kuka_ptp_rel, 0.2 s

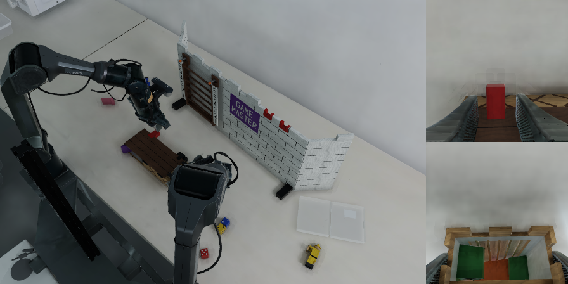R joints 30 116 -53 79 41 50, 259 3 31, -5 69 -72, -100 -6 1, 84. L joints -26 99 -60 4 47 -29, 312 177 83, 17 1 -99, 4 -100 -1, 34. Camera -108 -512 1010, 43 43 -79, 70 -71 -1

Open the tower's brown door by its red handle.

R: GRIP(43.2)
L: PTP_REL {A1 0.21, A2 2.25, A3 1.51, A4 0.05, A5 -4.08, A6 0.70}
L: GRIP(33.7)
